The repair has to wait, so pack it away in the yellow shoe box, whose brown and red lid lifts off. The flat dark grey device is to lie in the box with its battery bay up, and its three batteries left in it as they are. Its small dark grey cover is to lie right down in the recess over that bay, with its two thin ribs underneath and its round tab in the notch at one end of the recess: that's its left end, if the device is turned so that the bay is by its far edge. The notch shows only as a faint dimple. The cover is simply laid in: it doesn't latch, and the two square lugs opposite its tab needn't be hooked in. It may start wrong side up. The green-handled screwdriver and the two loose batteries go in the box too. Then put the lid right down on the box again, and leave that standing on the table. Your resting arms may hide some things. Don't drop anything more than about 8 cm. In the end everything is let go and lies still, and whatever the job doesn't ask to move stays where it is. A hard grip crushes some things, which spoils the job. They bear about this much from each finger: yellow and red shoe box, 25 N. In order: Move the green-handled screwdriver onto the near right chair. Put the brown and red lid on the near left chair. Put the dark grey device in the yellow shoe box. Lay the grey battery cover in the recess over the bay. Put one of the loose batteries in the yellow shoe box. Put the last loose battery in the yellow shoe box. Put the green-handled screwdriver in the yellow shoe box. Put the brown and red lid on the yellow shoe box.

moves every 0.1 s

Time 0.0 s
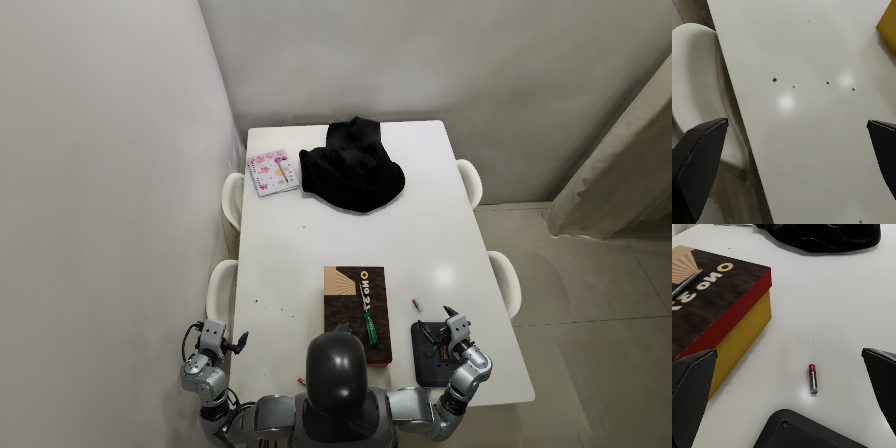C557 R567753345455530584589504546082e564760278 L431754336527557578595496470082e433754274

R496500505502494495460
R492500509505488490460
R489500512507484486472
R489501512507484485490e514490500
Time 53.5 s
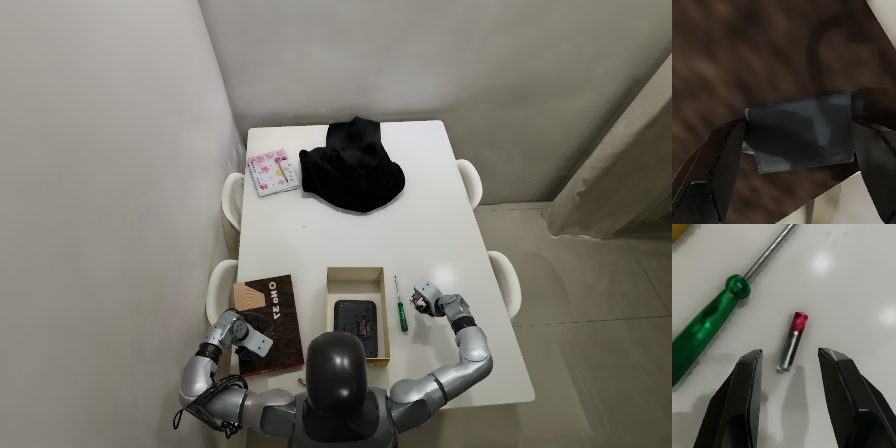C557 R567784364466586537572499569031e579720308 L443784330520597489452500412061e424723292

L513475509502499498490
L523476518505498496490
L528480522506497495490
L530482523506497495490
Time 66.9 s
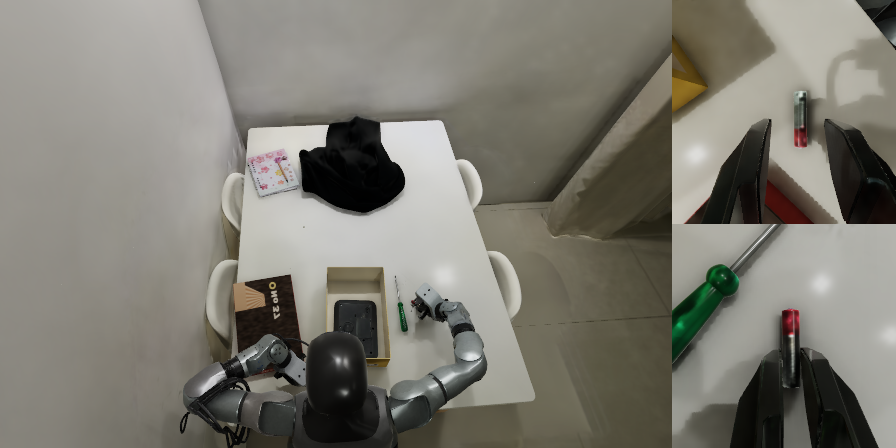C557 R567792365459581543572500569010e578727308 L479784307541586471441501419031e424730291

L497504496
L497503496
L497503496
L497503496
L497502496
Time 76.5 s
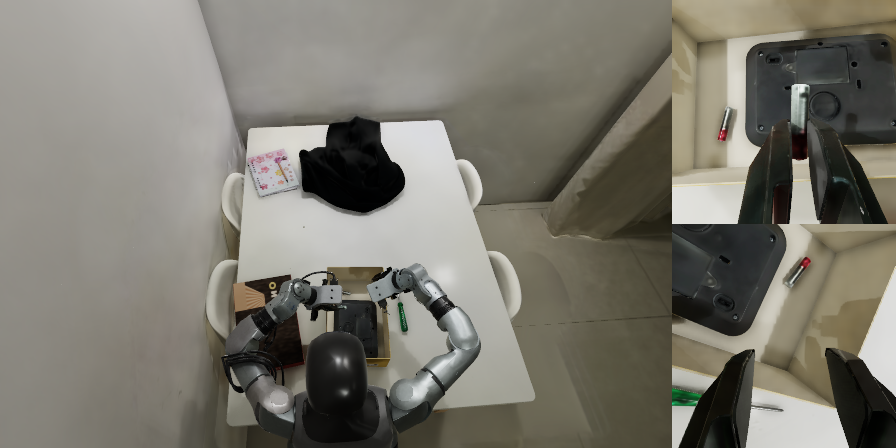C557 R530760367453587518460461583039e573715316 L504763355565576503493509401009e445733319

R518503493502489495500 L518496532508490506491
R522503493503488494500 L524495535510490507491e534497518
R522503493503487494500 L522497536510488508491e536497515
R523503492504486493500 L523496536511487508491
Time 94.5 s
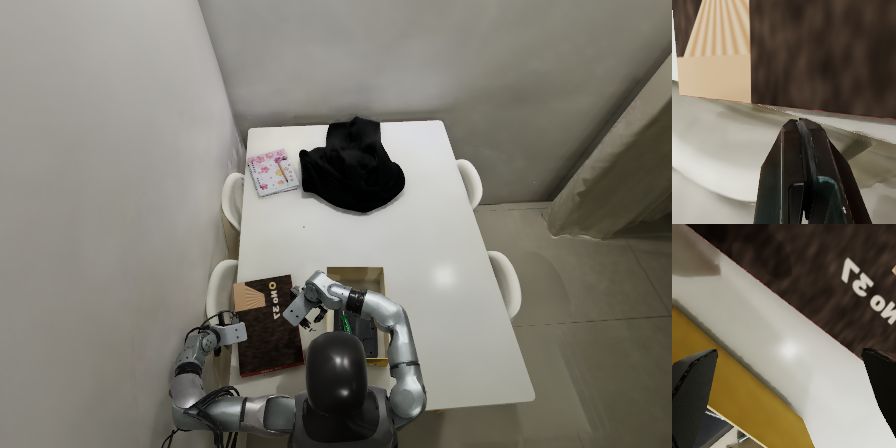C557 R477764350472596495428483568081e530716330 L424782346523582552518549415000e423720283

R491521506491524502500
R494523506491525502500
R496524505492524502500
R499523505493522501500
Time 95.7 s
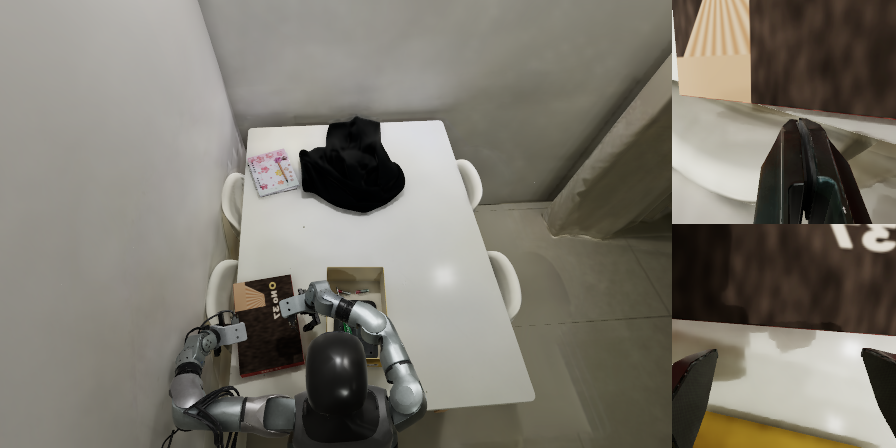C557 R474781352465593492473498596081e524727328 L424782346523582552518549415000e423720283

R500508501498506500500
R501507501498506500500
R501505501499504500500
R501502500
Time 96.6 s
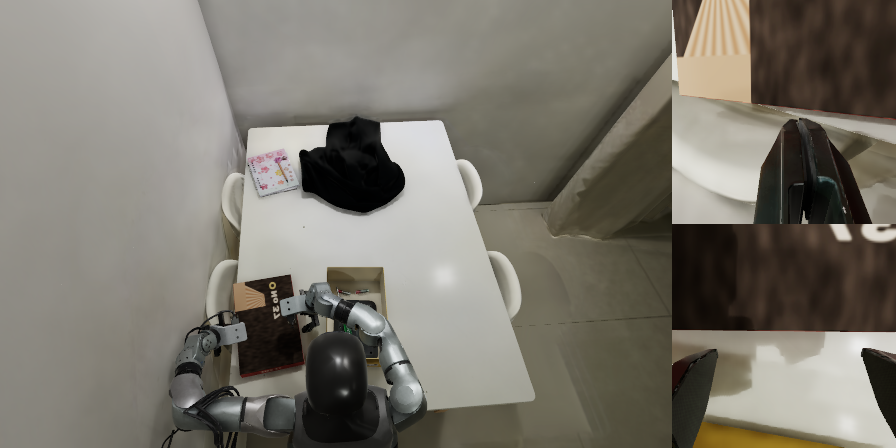C557 R474784352464593492479500598081e523729327 L424782346523582552518549415000e423720283

R494520498500499500500 L499518501
R496519500 L497517501
R500509504 L500514500500501501500
R502503504 L506513501500502499500
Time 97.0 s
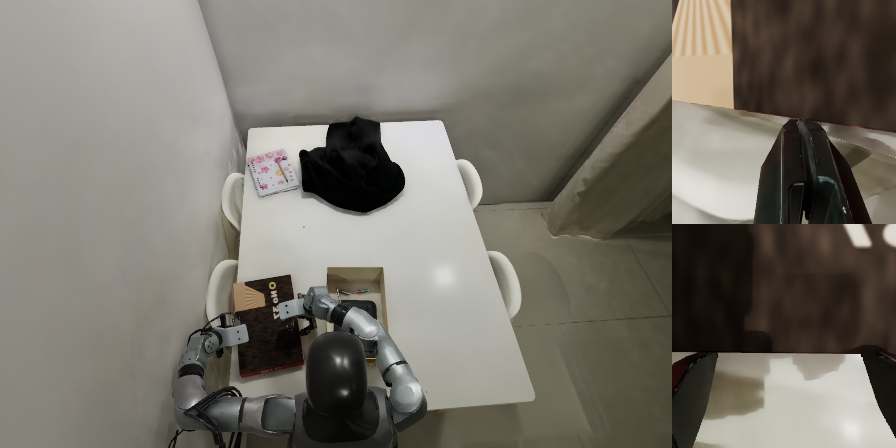C557 R472789351463592491479501598081e520731325 L424787347524582552518549415000e423725284

R502502502 L507510501
R497500499501497500500 L509505501501502498500
R493500497501496501500 L513502500501503497500
R492499496501496501500 L515502500501504497500
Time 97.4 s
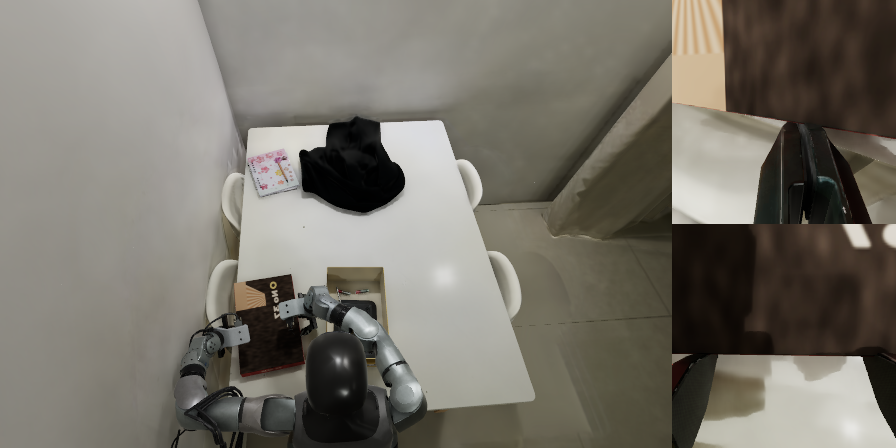C557 R472789351463593491479501598081e519732325 L425789347523582553518550415000e423727284

R492499496501496501500 L515502500500504497500
R490498494501496502500 L517501500500505496500
R488497494501495502500 L519501500500505495500
R486497492501495502500 L521500500501505494500
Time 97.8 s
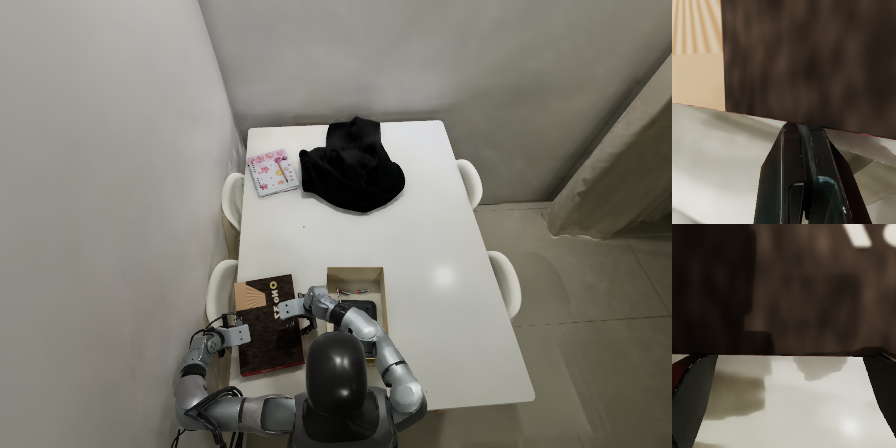C557 R472789351464593491479501598081e519732324 L425789347523582553518550415000e423727284

R484497492501494503500 L524500501501506494500
R483496491501494504500 L525500500501507493500
R483496491501494504500 L525500500501507493500
R483496490501494504500 L525500500501507493500
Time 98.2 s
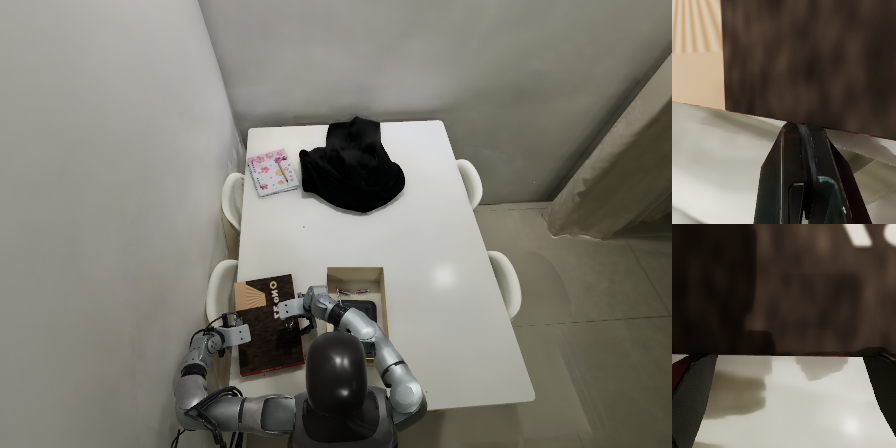C557 R472789351465593491479502598082e518731324 L424789347522582553518550415000e423727284

R484496491501494504500 L525500500501507493500
R484496490501494504500 L525500500501507493500
R484496490501494504500 L525500500501507493500
R483496490501494504500 L525500500501507493500
R483496490501493504500 L525500500501507493500
R484496491501494504500 L525500500501507493500
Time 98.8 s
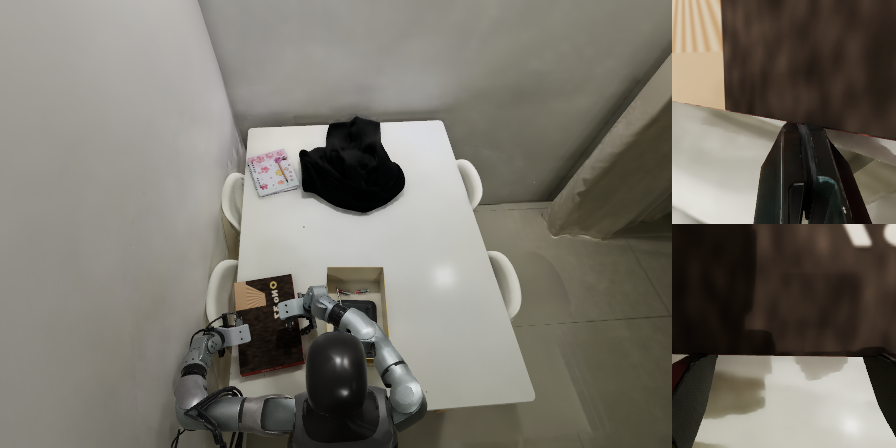C557 R472789351465593491479501598082e518731324 L424789347522582553518550415000e423726284

R486487491501494504500 L524490500501507493500
R488477492501494504500 L523480500501507493500
R492464493501494503500 L526467502501507493500
R496457495500496503500 L529459506502506493500
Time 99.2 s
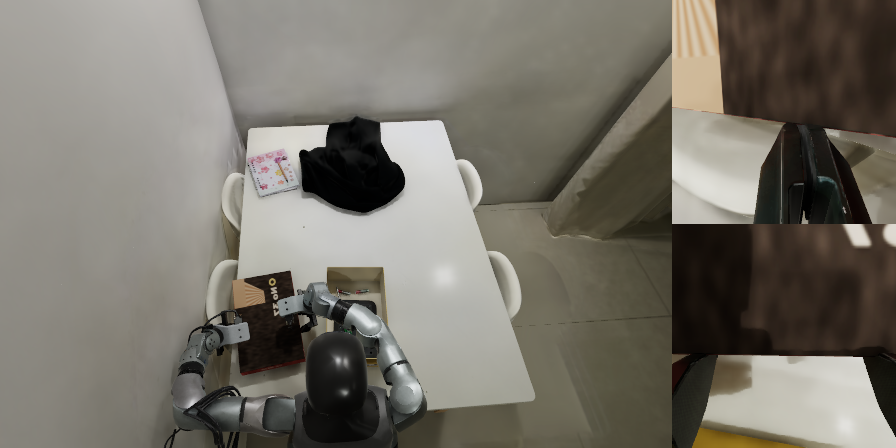C557 R473782352465593492478500598082e522727327 L426781347522582552516549415000e423720284

R500452496499496502500 L532454508501506493500
R503450498499497502500 L533453508500506493500
R505449499499497501500 L534451510501506493500
R507449500499498501500 L534451510501506493500
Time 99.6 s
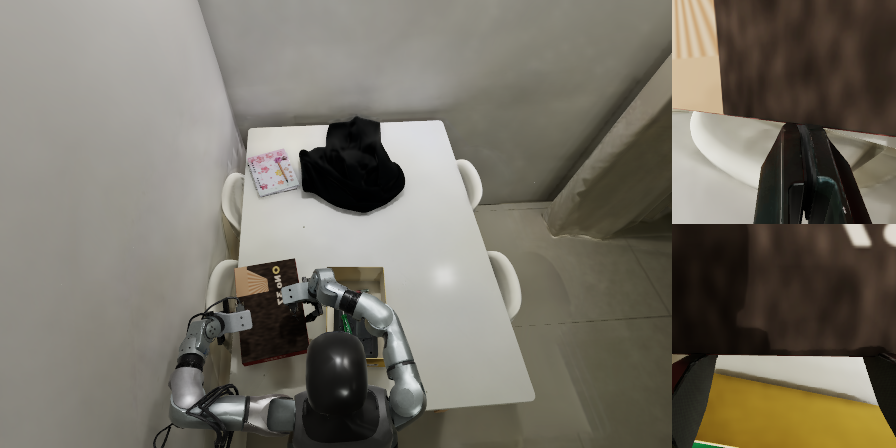C557 R478765355466594493479500598082e527718330 L430765350524583551515549414000e425711284

R514454501498499501500 L539455511501507494500
R520458502498500501500 L543458513501508494500
R525471502 L549472513500508495500
R528482502500500500500 L550483513501508497500
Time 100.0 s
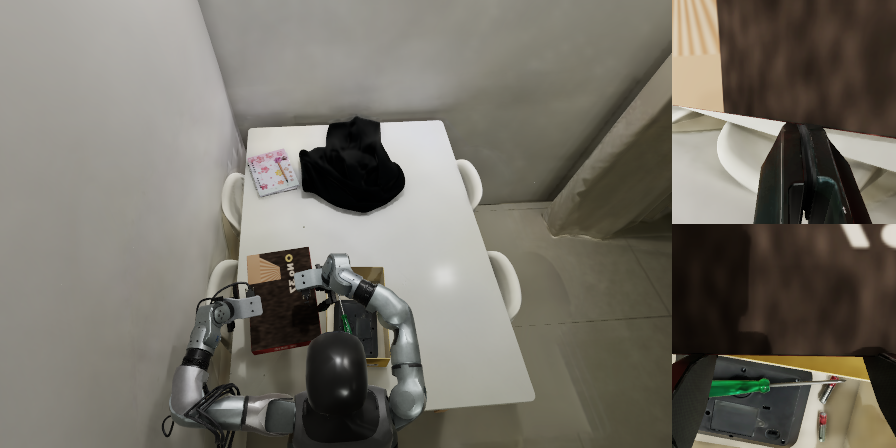C557 R489752358467594492484503599082e535710330 L441754356529582550516547413000e424714285

R521490501 L542488510502508499500
R520494499500498500500 L541493506500509500500
R523496498499498501500 L545504503497508499500
R520496498499498501500 L542503503498508498500
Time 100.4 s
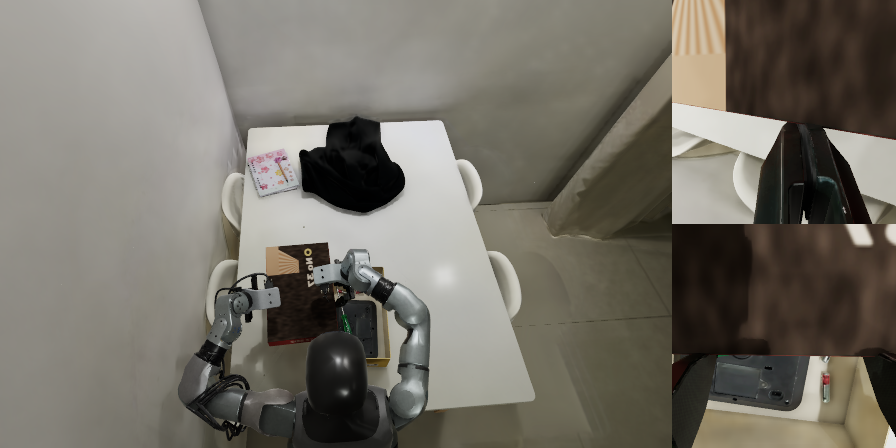C557 R503751360468594493489504599082e546709330 L455752360532581549512548413000e425725294

R520496495499498501500 L542505499498508499500
R524496494500498500500e523490492 L546504498498508498500
R522496493e521489491 L545501498499508498500
R522497491500498500500 L543501495499508498500
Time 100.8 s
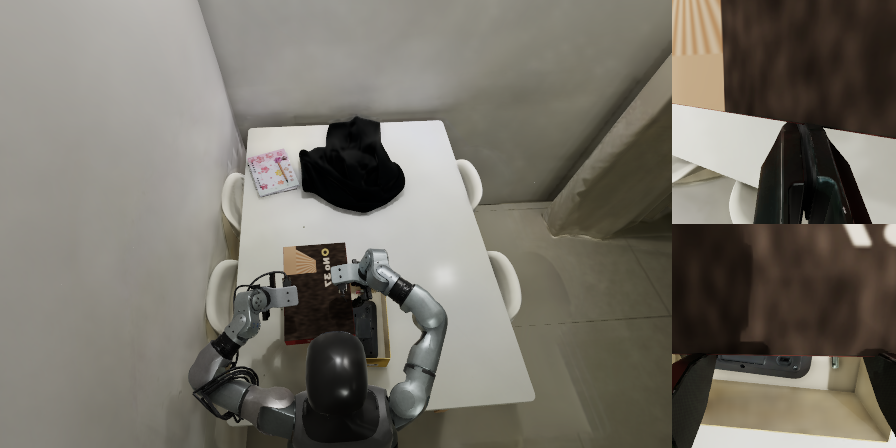C557 R513750359470595493491504600082e554707327 L465753361534582546510545411000e428727301

R524497489499499501500 L545501493499508499500
R521496490 L543499494501508498500
R522498489499499500500 L542500493501508499500
R522499489 L542501491500508498500
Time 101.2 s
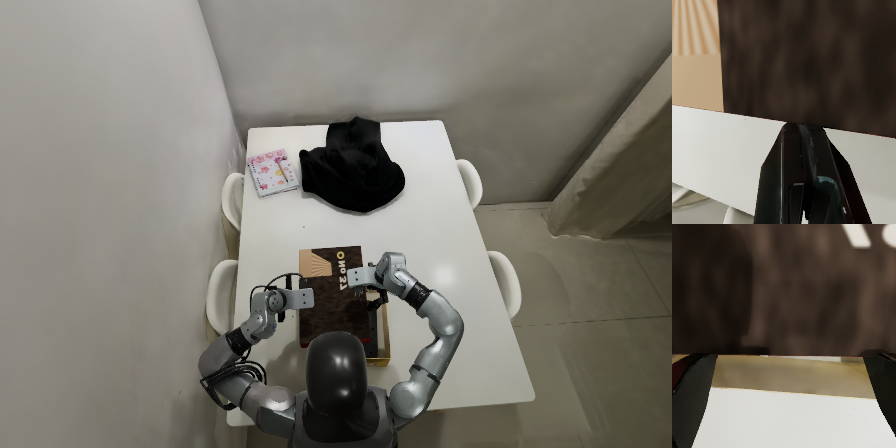C557 R524750356471595493494506600082e562705323 L477754359537582543507544410000e431729308

R522499489500499500500 L542499492501508498500
R509499493e509493491 L529499494502507499500
R505500493e506492492 L525499494502506499500
R505501493500498502500 L525499493502506499500
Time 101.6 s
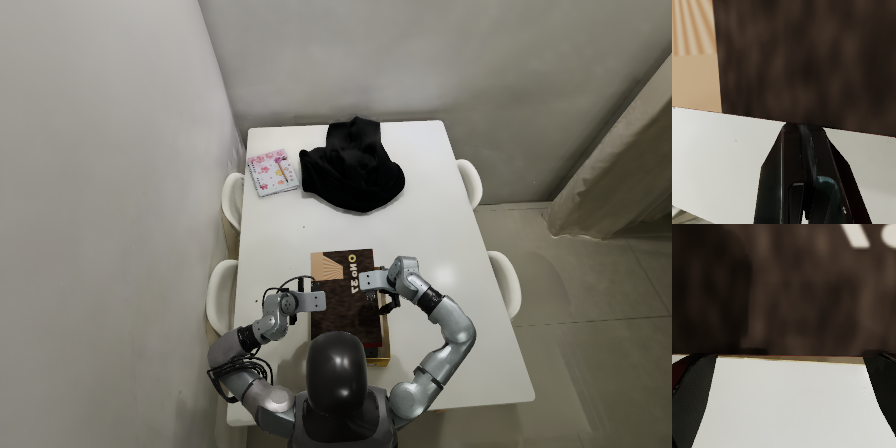C557 R532750354472596493496506600082e567704319 L484756357539583540506541409000e435731312

R507503492 L527498494503507498500
R504502494 L523497495503506498500e512507510
R501501495500498501500 L521496496503506498500
R499500496 L519496496503506499500
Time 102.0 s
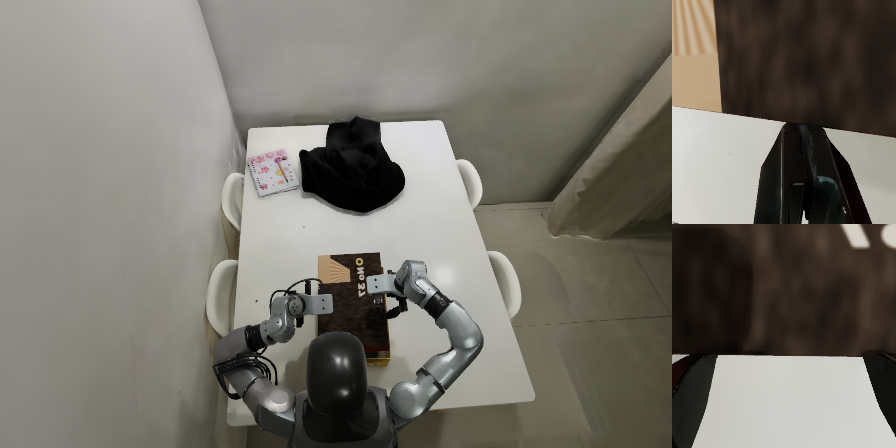C557 R536752352472596493498507600082e570704316 L488757356540583539505541409000e438732315

R498500497 L518495496504506499500
R499500497500497502500 L519495496504506499500
R499500497500497502500 L519494496504507498500
R499500497500497502500e501495497 L519494497504507498500
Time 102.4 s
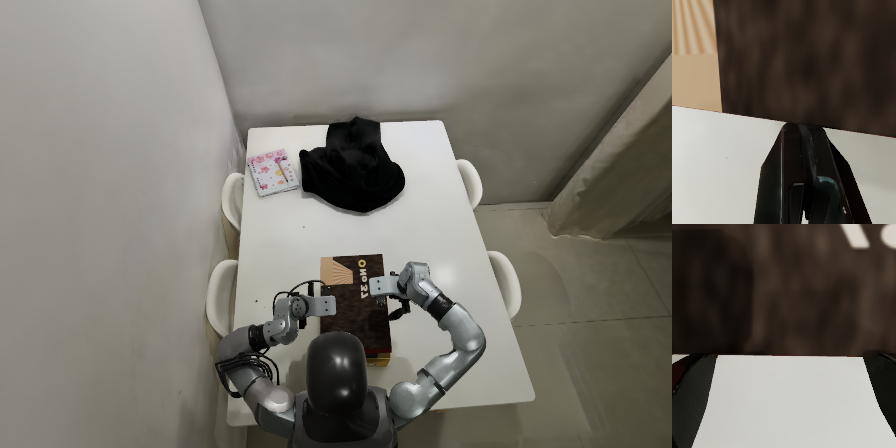C557 R538752351472596493498507600082e571704314 L490758355540583539505541409000e439733316

R497499498500497501500e499494498 L517493498504506498500
R495499498500497502500 L515493498504506498500
R494500499500498502500 L513492499504506498500
R493499500500497502500 L512492499504506499500
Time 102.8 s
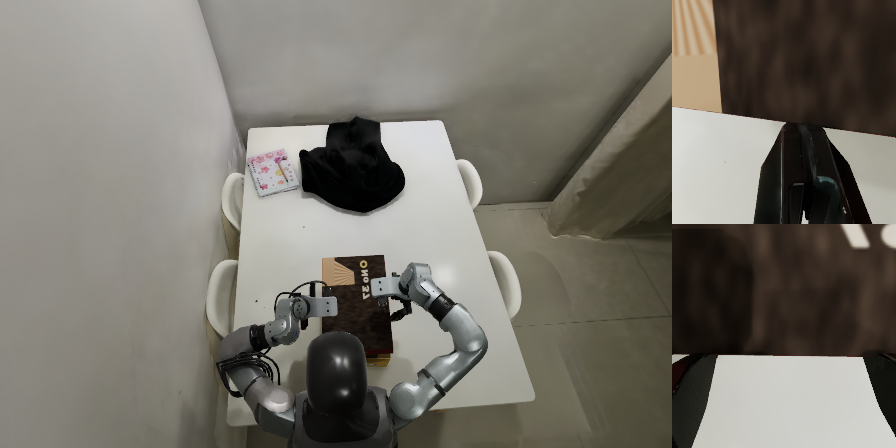C557 R538752350472596493498507600082e571702314 L491758355540583538504540409000e440733316

R493498500500497502500 L512492499504506499500
R493498500501497502500 L512492499504505499500
R492498500501497502500 L512492499504505498500
R493498500501497502500 L512492499504505498500
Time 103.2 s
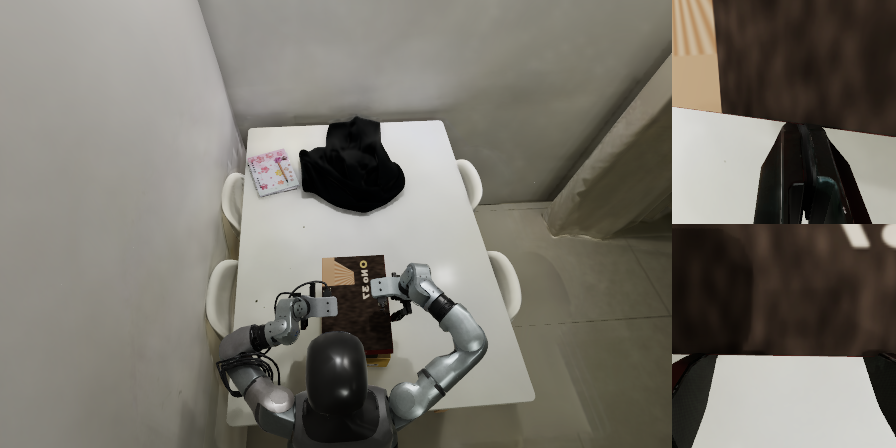C557 R538753350473596493498507600082e571702314 L491758355540583538504540409000e440733316

R493498500500497502500 L513492499504506498500
R493498500500497502500 L513492500504506498500
R491502500500498503500 L512495500504506499500
R488507499500498505500 L512498501504507501500
R488512499500498505500 L512504501504507500500
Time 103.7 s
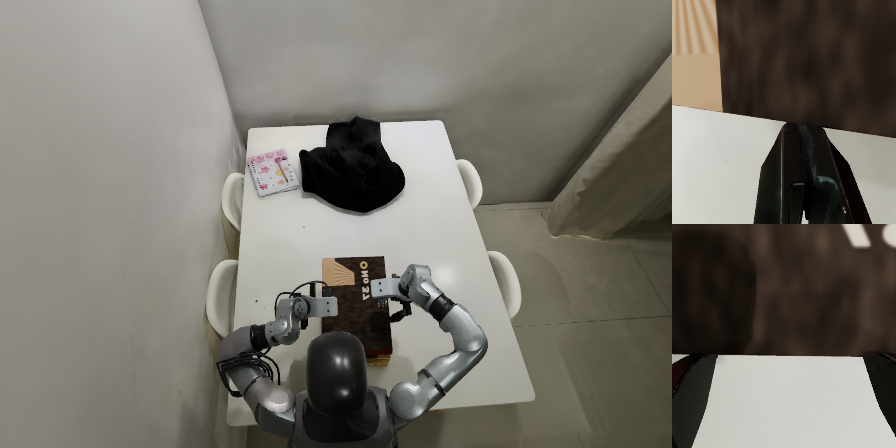C557 R538755350472596492499508600082e572703314 L491759355539584539503541409000e440734316

R488513500501497504500 L513508499503507499500
R491507499502497503500 L516504497504507498500
R494503497502496503500 L519498494504507498500
R495500494501496503500 L521495492504507498500
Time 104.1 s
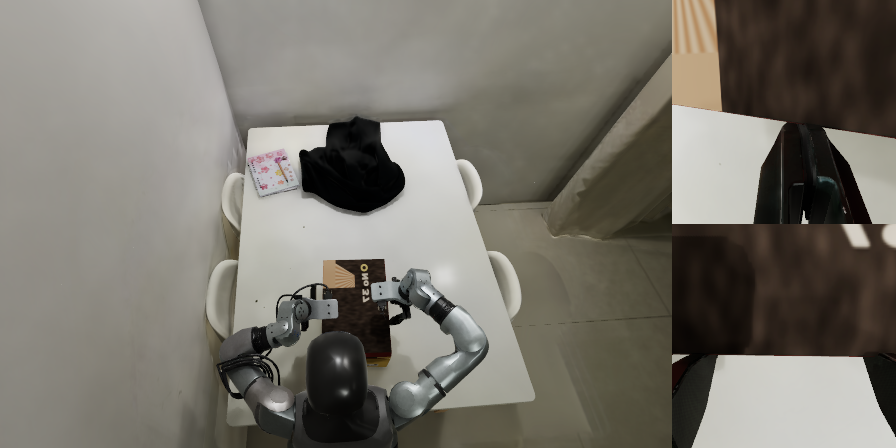C557 R539758349471595493500507600082e573704313 L492763355539584539503541409000e440736315

R496500493500496503500 L521494491504506498500
R494504495502496505500 L519496493505506500500
R492508497503496507500 L518497495506507501500
R490511498504496508500 L517499496507508502500
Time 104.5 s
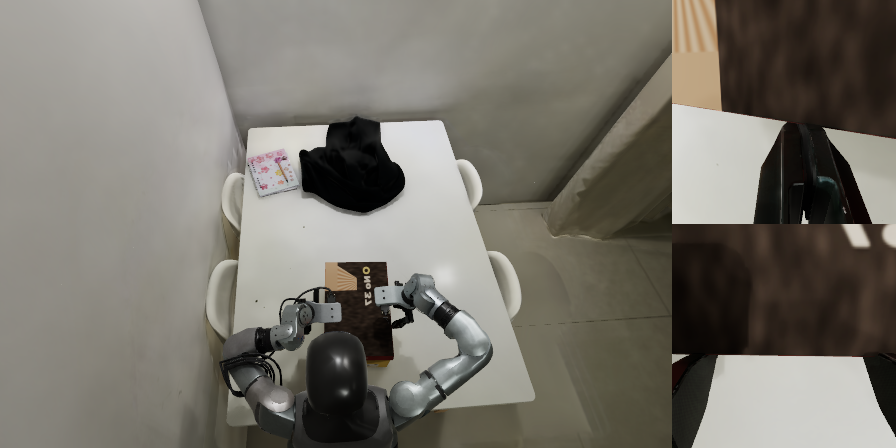C557 R540761348468595495500505600082e575705311 L493764353536584540502542409000e442736317

R489511498504496508500 L517500496507508502500
R488511498504495509500 L517499496508508502500
R488509498504495509500 L518498496507507502500
R488505498503495508500 L518496496506507501500
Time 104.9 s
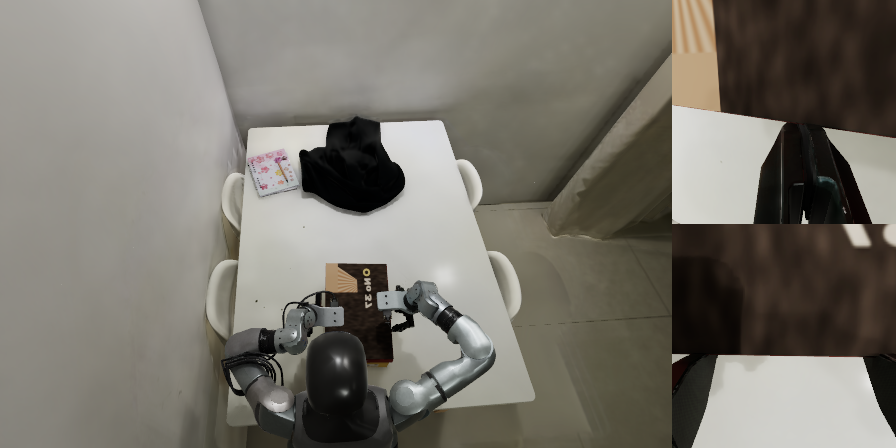C557 R541766348463593499500501600082e576707309 L493767353532584544500546411000e443737317

R487503499502495506500 L517497497505507499500
R486503500501495505500 L516499497504508498500
R486503500501496504500 L516499497504508497500
R486503500501496504500 L517499498503508497500
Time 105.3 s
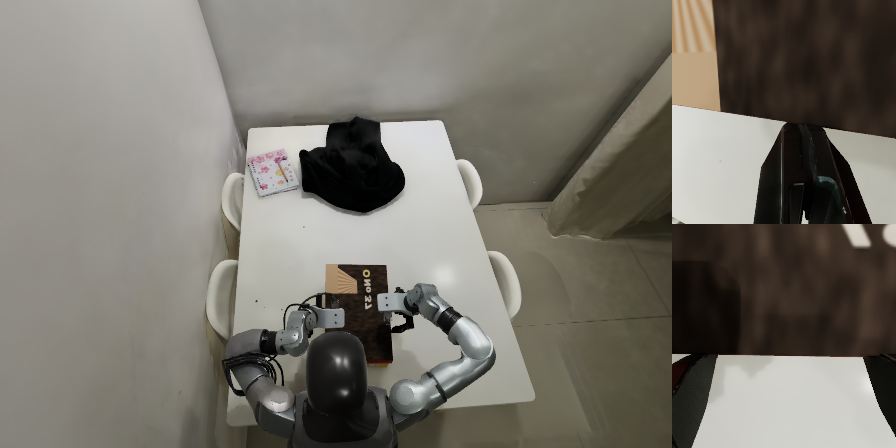C557 R540768348462593500500500600082e577708309 L493768353531584545499547412000e443737317

R486503500501495504500 L517499498503508497500
R486503501501495504500 L517499498503508497500
R486500501501495504500 L517496498504508497500
R486498501501495504500 L517495498503508497500
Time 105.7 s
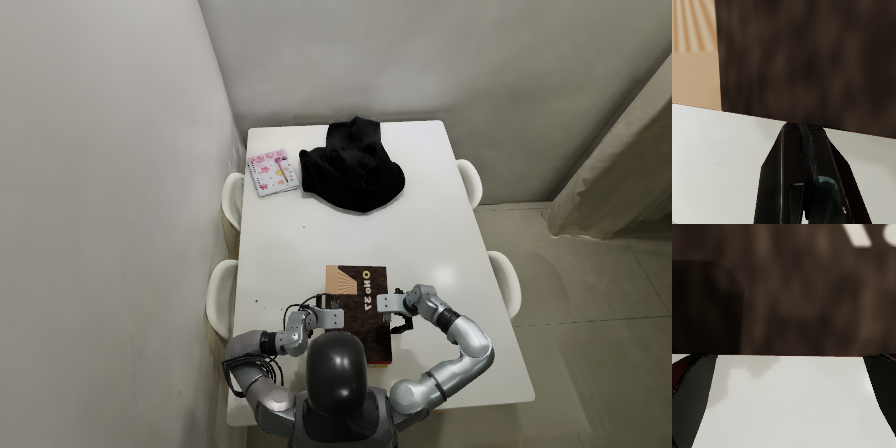C557 R540770348462593499500501600082e576709310 L493770353531584545499547412000e443739316

R486496501502495504500 L517494497503508497500
R486496500502495504500 L517494497503508497500
R486496500502495504500 L517493497503508497500
R486496500502495504500 L517493497503508497500
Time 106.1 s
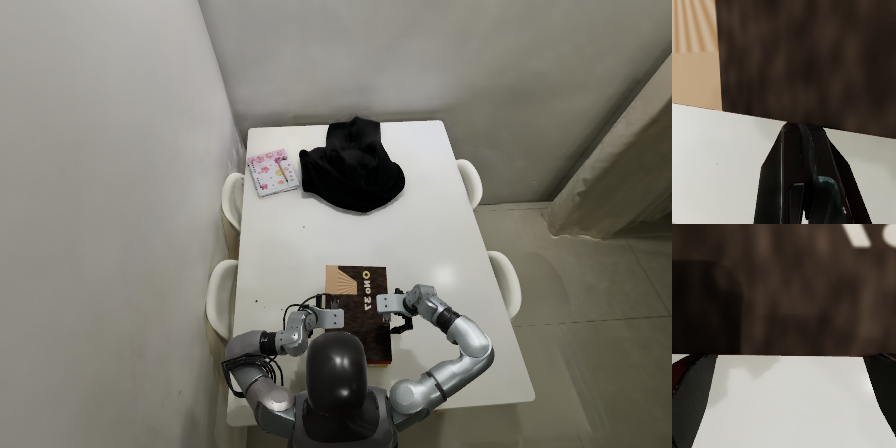C557 R540770348463593500500501600082e576709310 L493770353531584544499547412000e442739316

R486496500501495505500 L517493497503508497500
R486496500501495505500 L517493497503507497500
R490496500501496504500 L512495497502506498500
R495497501501497503500 L507496498502504498500
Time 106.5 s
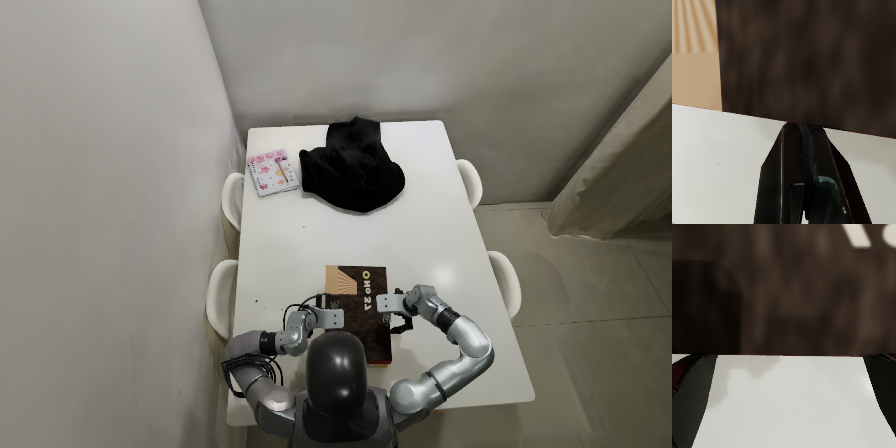C557 R540770348462593500500500600082e577709310 L493770353531584544499547412000e442738316

R499498500501497502500 L503497499501503499500
R503499500500499500500 L499497500501502499500
R510488500 L493486501501501500500
R516478500499501498500 L488475501501500500500
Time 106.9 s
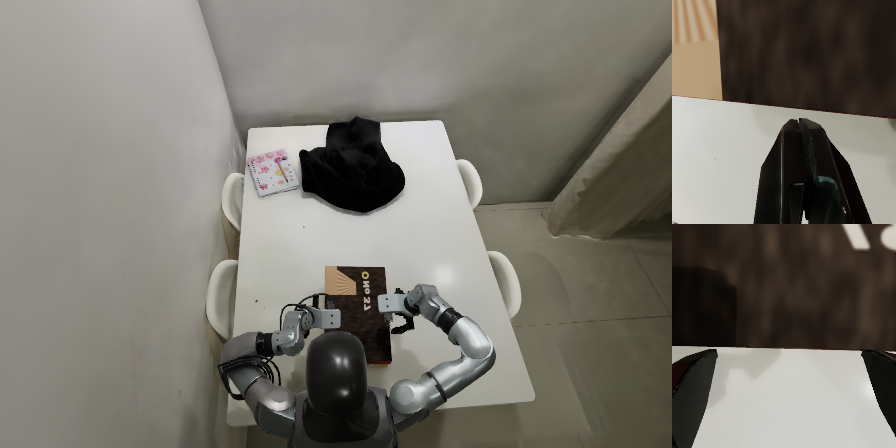C557 R542766347461592498498501600082e577708308 L489768353531585544499546411000e440736315

R518468502 L490463501
R516464503 L492460500
R511476502 L498472500
R506489502 L502486499
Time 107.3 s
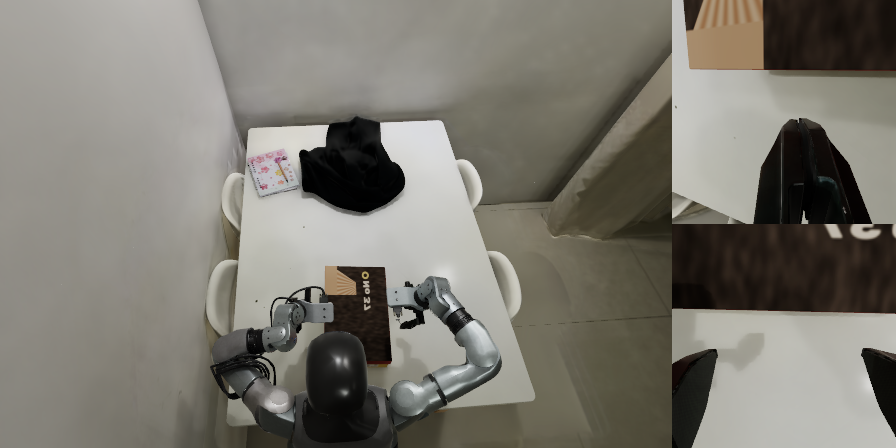C557 R545758347462592498499501600082e578705305 L486759353531585544499546411000e437730314

R503497502 L505495500
R503498503 L504495501
R502498503 L504495501
R502498503 L504495501
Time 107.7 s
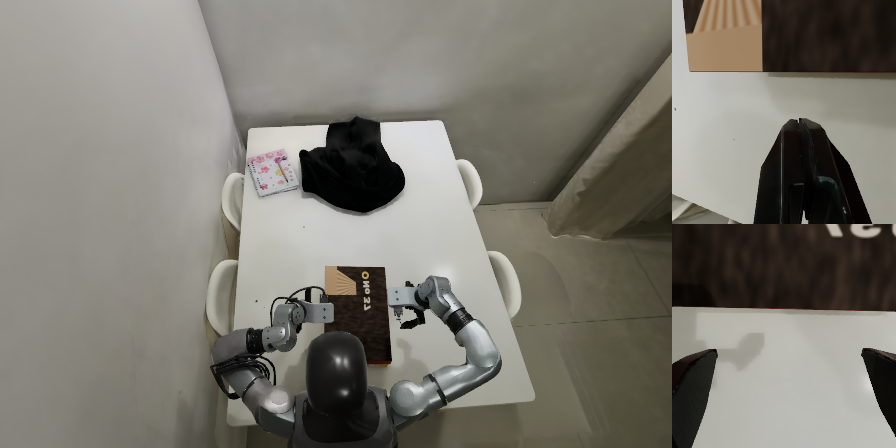C557 R546758347462592498499501600082e578705305 L486758353531585543499546411000e437730314

R502499502 L503496501
L502498501
L502498501
L501499501
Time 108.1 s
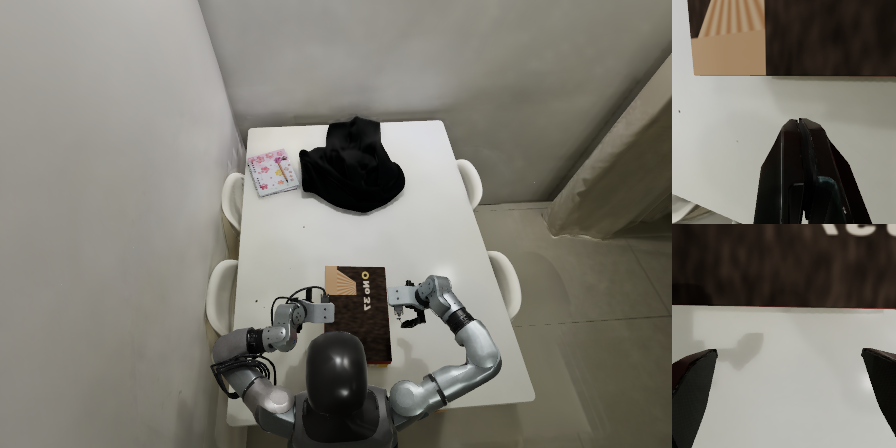C557 R546757348462593499499501600082e578705305 L487758353532584544498547412000e437730314

hold
hold
hold
hold
